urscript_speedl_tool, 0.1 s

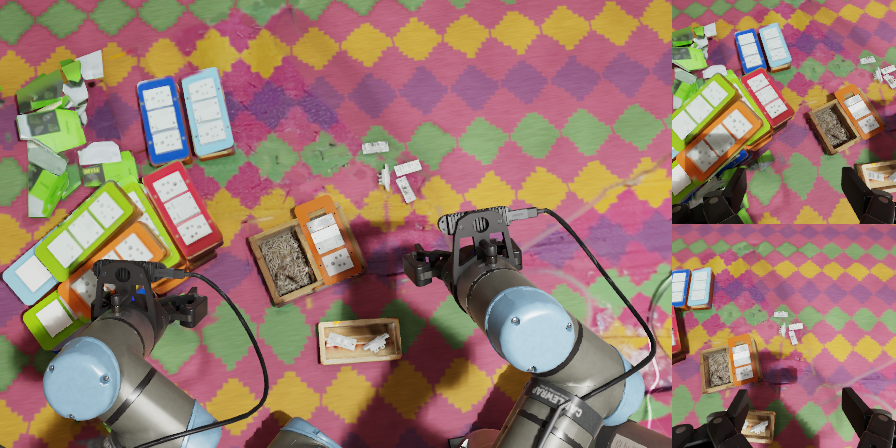R 166 883 181, -8 87 48, 99 0 16, 87. L -253 938 121, 3 90 43, 100 0 -5, 88. Camera 1315, 0 97 23, 100 0 0

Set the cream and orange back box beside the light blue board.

speedl(in_tool([0.000, 0.000, 0.000, 0.00, 0.00, 0.00]), a=5) # right
rq_move(0) # right
speedl(in_tool([-0.020, 0.141, 0.312, -0.71, -0.09, 1.00]), a=5) # left
rq_move(0) # left
